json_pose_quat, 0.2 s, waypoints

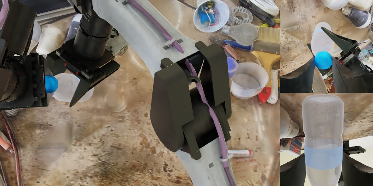R 342 71 92, -24 27 -93, -66 -75 -5, 53. L 313 99 163, 47 -4 -88, 88 6 47, 30. Camera -12 8 703, 49 -12 -86, -6 -99 10
{"right": {"position": [0.342, 0.071, 0.092], "rotation": [0.085, -0.922, 0.341, 0.160], "gripper": 0.053}, "left": {"position": [0.313, 0.099, 0.163], "rotation": [0.191, 0.670, 0.701, 0.152], "gripper": 0.030}}

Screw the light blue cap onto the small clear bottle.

{"right": {"position": [0.342, 0.072, 0.094], "rotation": [0.093, -0.923, 0.337, 0.158], "gripper": 0.013}, "left": {"position": [0.316, 0.098, 0.161], "rotation": [0.192, 0.709, 0.652, 0.186], "gripper": 0.024}}
